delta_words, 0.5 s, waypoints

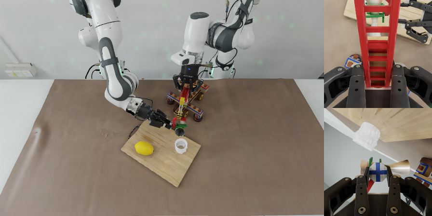R 41 793 477, 88 27 -40, 23 48 84, 36. L 114 678 572, -7 95 -32, -97 1 24, 32. Camera 897, 0 81 59, 100 -1 0

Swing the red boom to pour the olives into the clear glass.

R right 5 down 5 near 4 tipaway 4 ccw 1 tipright 1 close 36 L right 0 close 32
